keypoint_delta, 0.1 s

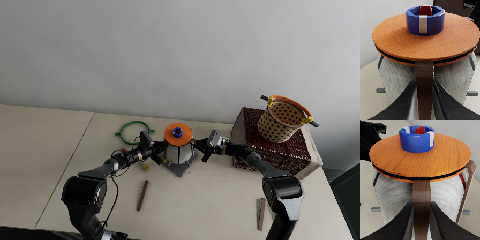R 101 763 517, -86 32 40, 42 0 91, 15. L -53 766 508, 77 30 57, 59 0 -80, 15. Camera 962, 2 75 66, 100 -3 0

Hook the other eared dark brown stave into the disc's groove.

R493499502507500513494500486 L500500500491500513509500488
